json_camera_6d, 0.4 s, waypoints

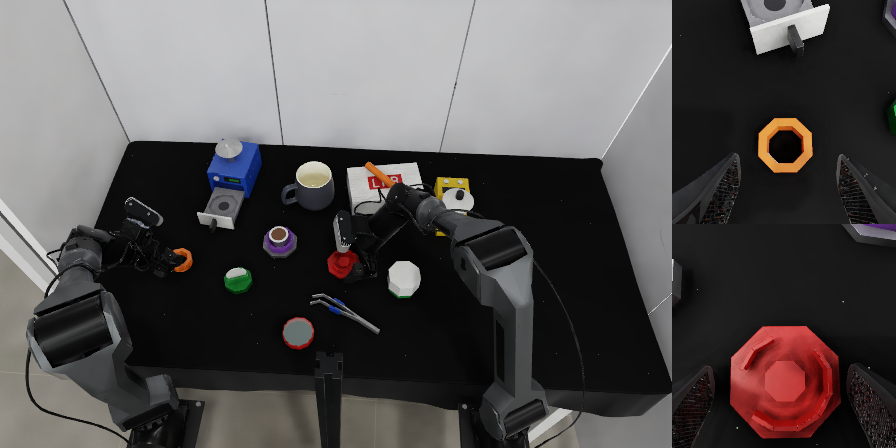R 21 79 1102, -52 56 64, -15 -80 58, 83. L -348 58 1042, 30 8 95, 85 42 -30, 62. Camera 961, 0 -58 -81
{"right": {"position": [0.021, 0.079, 1.102], "rotation": [-0.839, -0.209, -0.502, -0.147, -0.801, 0.580], "gripper": 0.083}, "left": {"position": [-0.348, 0.058, 1.042], "rotation": [0.425, -0.903, -0.056, 0.855, 0.421, -0.304], "gripper": 0.062}}

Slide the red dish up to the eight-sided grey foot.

{"right": {"position": [0.019, 0.077, 1.099], "rotation": [-0.838, -0.204, -0.506, -0.152, -0.804, 0.575], "gripper": 0.061}, "left": {"position": [-0.347, 0.058, 1.042], "rotation": [0.425, -0.903, -0.060, 0.853, 0.421, -0.309], "gripper": 0.062}}
